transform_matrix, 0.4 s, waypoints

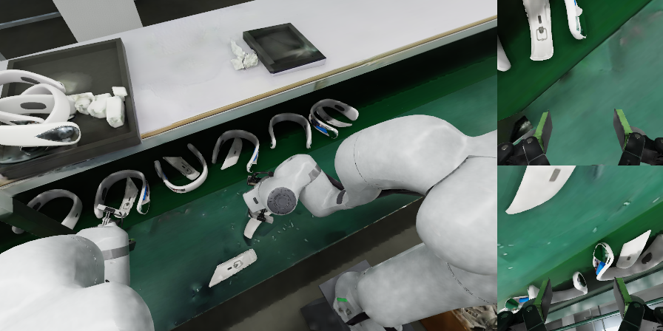R 460 -162 120, 54 -20 -81, 58 79 19, 77. L 492 375 91, 38 -13 -92, -60 -79 -14, 77. Camera 84 86 952, 48 -23 -85, -43 -90 0
right matrix: -0.606 0.580 0.544 0.460 0.576 0.792 -0.202 -0.162 -0.548 0.191 -0.814 0.120; gripper: 0.077
left matrix: 0.701 -0.604 0.380 0.492 -0.605 -0.785 -0.133 0.375 0.378 -0.136 -0.916 0.091; gripper: 0.077

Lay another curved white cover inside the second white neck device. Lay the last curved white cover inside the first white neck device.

right matrix: -0.600 0.578 0.552 0.451 0.601 0.782 -0.166 -0.160 -0.528 0.233 -0.817 0.129
left matrix: 0.705 -0.604 0.372 0.490 -0.601 -0.787 -0.139 0.373 0.377 -0.126 -0.918 0.099
